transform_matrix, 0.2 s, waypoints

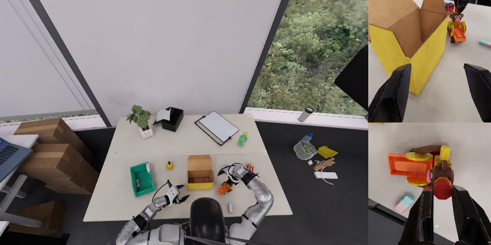R 280 -192 93, 1 3 -100, 64 -77 -2, 17. L 214 80 135, 49 -80 -34, -85 -52 2, 55. Camera -57 70 1039, 65 3 -76, 3 -100 -1
right matrix: 0.766 0.642 0.010 0.280 0.642 -0.766 0.035 -0.192 0.030 -0.020 -0.999 0.093; gripper: 0.017
left matrix: 0.191 -0.851 0.488 0.214 -0.282 -0.524 -0.804 0.080 0.940 0.016 -0.340 0.135; gripper: 0.055

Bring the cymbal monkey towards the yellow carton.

right matrix: 0.761 0.648 0.011 0.281 0.648 -0.761 0.027 -0.192 0.026 -0.013 -1.000 0.092; gripper: 0.030
left matrix: 0.218 -0.869 0.444 0.212 -0.281 -0.492 -0.824 0.075 0.935 0.055 -0.351 0.136
